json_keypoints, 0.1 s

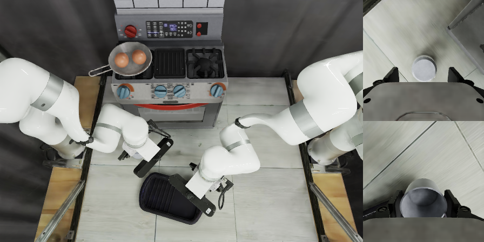R -156 -30 86, -2 1 -100, -63 -78 1, 64. L -18 250 73, 14 18 -97, 77 -63 -1, 89. Camera -327 63 984, 43 0 -90, 2 -100 1
{"right": {"points": [-153.1, -31.3, 206.3, -129.4, 2.5, 86.1, -182.1, -62.5, 86.6]}, "left": {"points": [-34.7, 228.4, 190.1, 24.0, 215.4, 72.9, -60.1, 284.4, 73.6]}}

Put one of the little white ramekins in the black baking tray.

{"right": {"points": [-189.0, 16.2, 204.6, -169.1, 48.8, 84.5, -215.2, -12.2, 84.7]}, "left": {"points": [-34.7, 228.3, 189.9, 24.0, 215.5, 72.7, -60.2, 284.4, 73.5]}}
